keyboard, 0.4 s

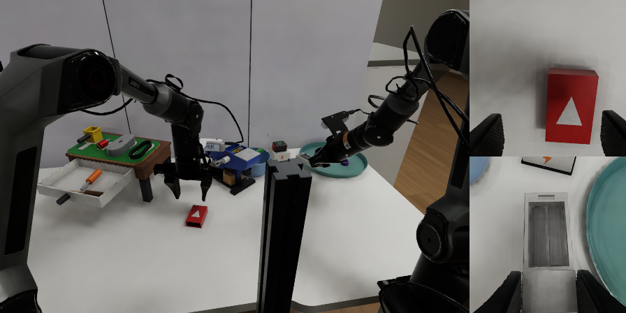R 241 411 688, -33 73 60, 86 -3 52, 32. L -109 427 552, -2 100 9, 99 3 -10, 59. Camera 498, 0 50 87, 100 0 0

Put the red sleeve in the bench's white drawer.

R> x31 L> d10 f5 w1 k1 e4 l1
